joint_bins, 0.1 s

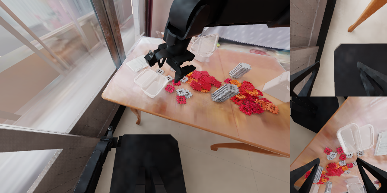R joints -101 27 101 -104 -90 44 78, 468 -69 189, 0 0 -100, 87 50 0, 99. L joints -30 -8 3 88 8 -3 -41, 251 266 -295, 30 0 -95, -1 -100 0, 99. Torso joints 120. Base. Camera 219 24 422, 50 0 -86, 0 -100 0

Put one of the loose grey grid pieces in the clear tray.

128 128 128 128 128 128 128 252 128 128 128 128 128 128 128 253 128 132 127 129
